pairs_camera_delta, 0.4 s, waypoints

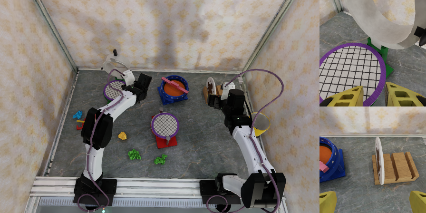R 295 -53 917, -2 -48 88, 100 0 2, 72. L -187 -121 1042, -51 -33 80, 82 -47 33, 20. Camera 995, 2 -50 -87

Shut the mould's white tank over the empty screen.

R: position x=+0 y=+0 z=+0 rotation rx=+0.1 ry=+0.0 rz=+0.0 grip=+1 | L: position x=-51 y=-101 z=-97 rotation rx=-2.4 ry=+19.0 rz=+26.0 grip=+21
